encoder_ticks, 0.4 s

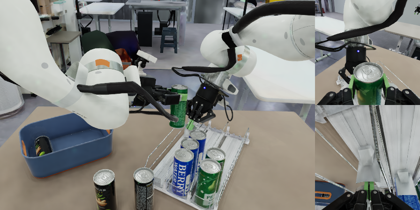R joints 7 29 10 -92 28 105 53, 564 -124 72, -34 43 -84, -74 -67 -3, 0. L joints -39 2 1 -125 -130 147 134, 507 -69 229, 42 -88 -23, -88 -46 14, 53. Camera -153 9 562, 87 -1 -49, 0 -100 3
2132,2379,2156,997,2361,3245,2655,0,1607,2068,2059,622,568,3717,3577,53

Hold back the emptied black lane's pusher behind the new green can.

2119,2382,2149,994,2395,3258,2684,0,1619,2149,2069,614,523,3568,3755,25
